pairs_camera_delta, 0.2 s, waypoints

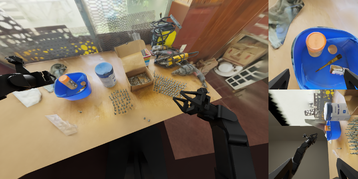R 206 32 348, -85 -47 25, -1 49 87, 64. L -495 -57 422, -26 -22 94, 94 -30 19, 77. Base. Camera 568, 1 -50 -87

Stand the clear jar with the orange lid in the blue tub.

done
